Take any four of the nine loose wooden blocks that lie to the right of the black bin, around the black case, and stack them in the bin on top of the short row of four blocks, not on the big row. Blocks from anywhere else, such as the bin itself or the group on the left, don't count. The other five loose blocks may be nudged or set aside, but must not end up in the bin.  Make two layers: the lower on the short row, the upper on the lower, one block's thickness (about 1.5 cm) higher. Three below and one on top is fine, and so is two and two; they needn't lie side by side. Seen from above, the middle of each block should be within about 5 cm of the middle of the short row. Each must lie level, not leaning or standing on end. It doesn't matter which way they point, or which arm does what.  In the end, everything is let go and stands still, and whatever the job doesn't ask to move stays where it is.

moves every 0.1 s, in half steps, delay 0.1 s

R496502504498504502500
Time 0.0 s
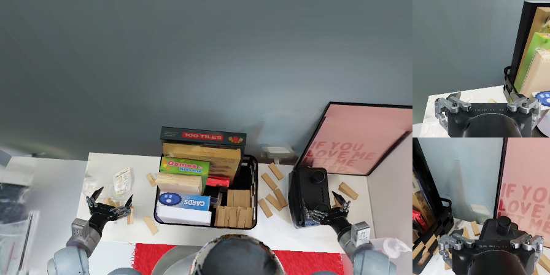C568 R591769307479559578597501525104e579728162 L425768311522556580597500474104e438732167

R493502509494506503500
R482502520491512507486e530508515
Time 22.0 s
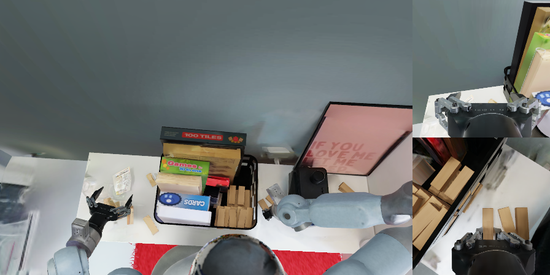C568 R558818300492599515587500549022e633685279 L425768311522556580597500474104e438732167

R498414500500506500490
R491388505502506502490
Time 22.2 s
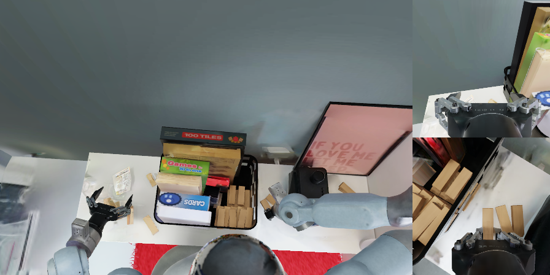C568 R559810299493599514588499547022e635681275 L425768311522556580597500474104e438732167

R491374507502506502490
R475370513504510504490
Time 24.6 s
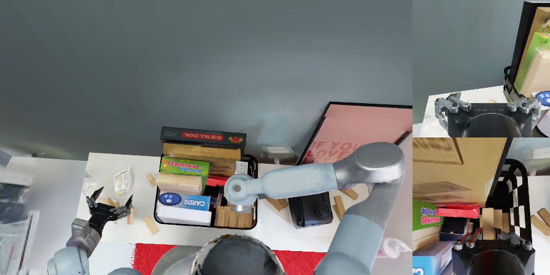C568 R523797313501598518600500490022e606689305 L425768311522556580597500474104e438732167

R502560498
R502552498
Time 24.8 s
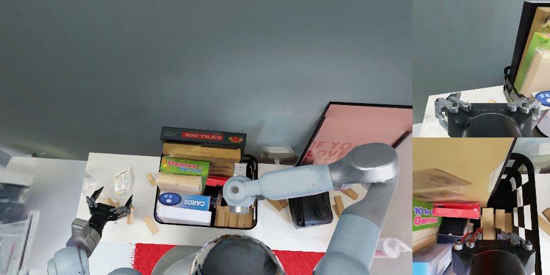C568 R523803312502598517600500490022e604692305 L425768311522556580597500474104e438732167

R502540500e496530496
R506534497e499526494
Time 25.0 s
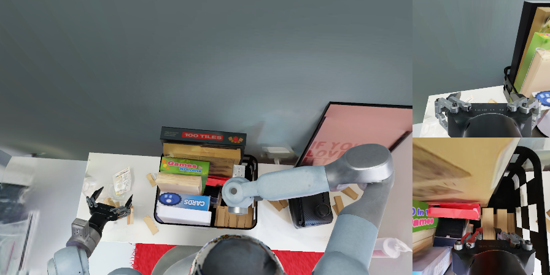C568 R523807313502598518600500490022e604695305 L425768311522556580597500474104e438732167

R504526498
R502520500
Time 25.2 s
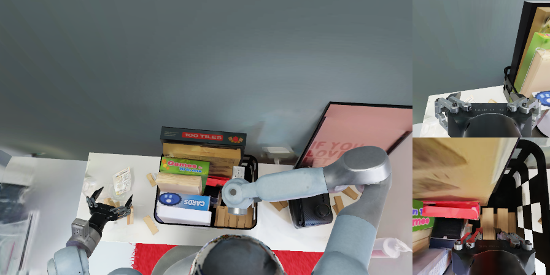C568 R523810313502598517599500490022e603697305 L425768311522556580597500474104e438732167

R504514496498500500514
R504508496498500500511
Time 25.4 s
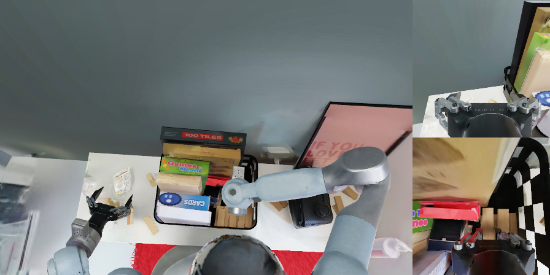C568 R523811313501599517599500490024e603698305 L425768311522556580597500474104e438732167

R504504498500500498508
R504502498
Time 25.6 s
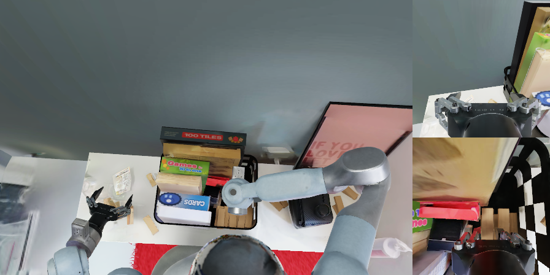C568 R523811313501599517599500490032e603698305 L425768311522556580597500474104e438732167

R504502496
R504502498
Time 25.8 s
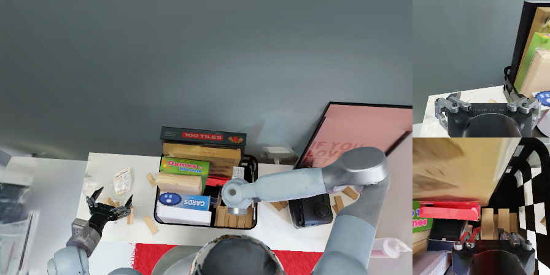C568 R523811312502599517599500490032e603698305 L425768311522556580597500474104e438732167

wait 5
R500490500
R500478500
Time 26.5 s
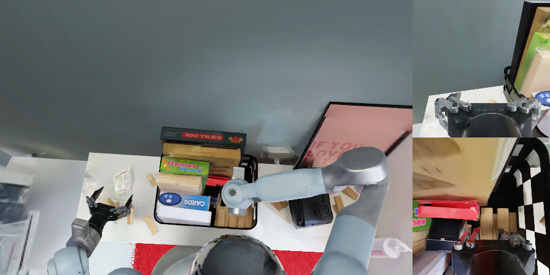C568 R524811312502599517599499490032e603697305 L425768311522556580597500474104e438732167

R498448500502496500500
R496424502502492500500
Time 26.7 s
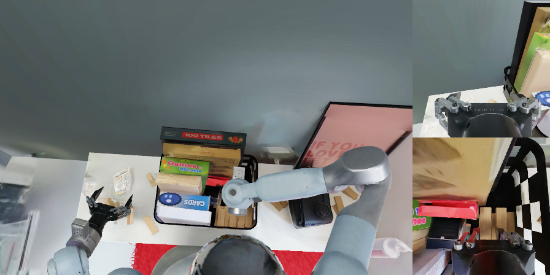C568 R524808312503599517600499490032e604696305 L425768311522556580597500474104e438732167

R496398502502490500500
R500384504504488500500
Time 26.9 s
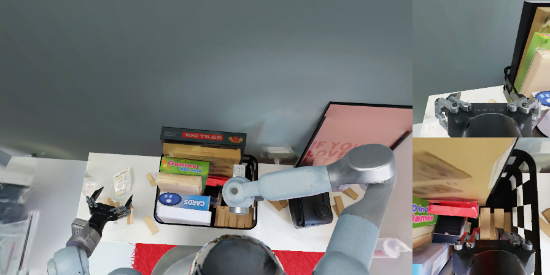C568 R525798312504599517600497494032e606689305 L425768311522556580597500474104e438732167

R529394507506480497500
R561410507507472495500
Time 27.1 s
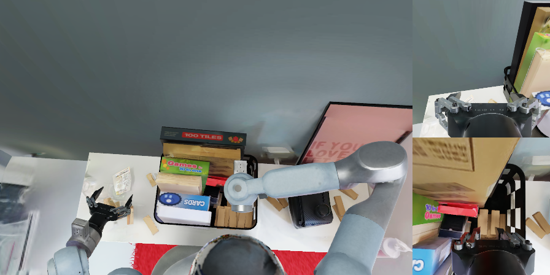C568 R527786312503598519600496501032e610682302 L425768311522556580597500474104e438732167

R591448506507470493500
R605478502507468493500
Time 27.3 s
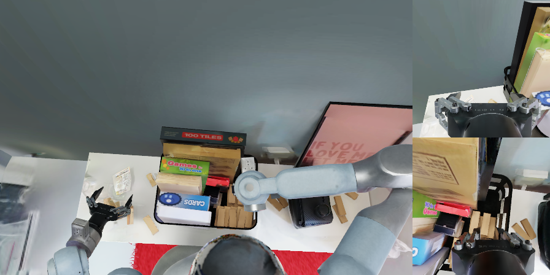C568 R536780314503597523599494513032e619677296 L425768311522556580597500474104e438732167

R616496497505468491500
R615500499505468491500
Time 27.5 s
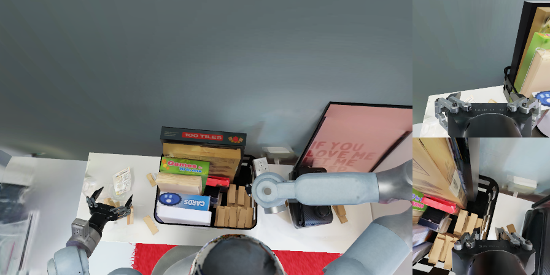C568 R546780314503597525597491522032e627674288 L425768311522556580597500474104e438732167

R604526498505468491500
R596550497505470491500
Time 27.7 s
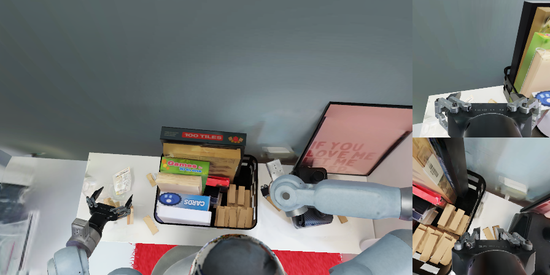C568 R560781316503596529592486537032e637673273 L425768311522556580597500474104e438732167

R563576489501478492500
R533590490501486494500
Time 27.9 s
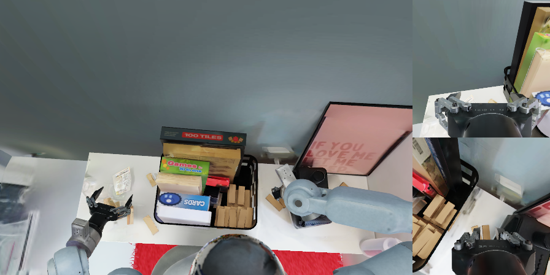C568 R567788315503595531588482545032e640675267 L425768311522556580597500474104e438732167

R511582493500490498500
R507568493498494498500
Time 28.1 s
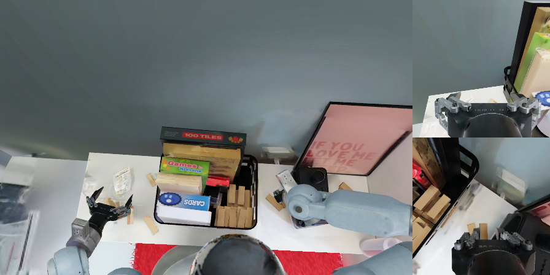C568 R568795315503595532586481548032e640677268 L425768311522556580597500474104e438732167

R504544500
R502528498500498498500
